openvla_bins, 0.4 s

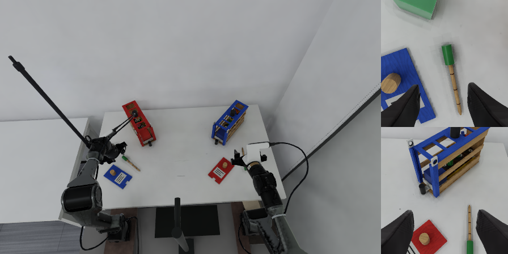R 231 111 893, -9 -36 93, 99 -11 5, 60. L -365 148 1022, -1 36 93, 75 -61 24, 45. Camera 1032, -2 -56 -83

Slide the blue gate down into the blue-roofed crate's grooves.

127 128 127 128 128 128 172 99 140 118 106 115 87 130
